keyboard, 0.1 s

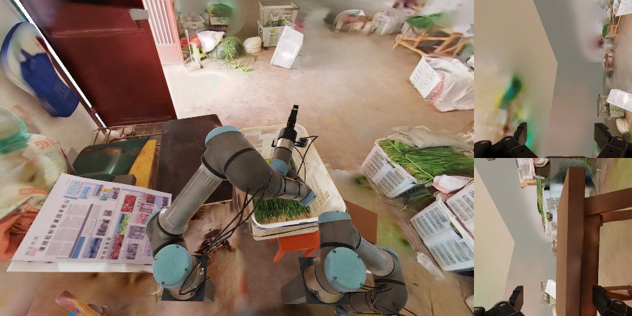R 733 1294 436, 45 -2 89, 1 100 2, 87. L 267 553 748, 33 -29 90, 10 96 27, 88. Camera 1582, -1 77 64, 100 1 0

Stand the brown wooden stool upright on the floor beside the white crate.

R> x1
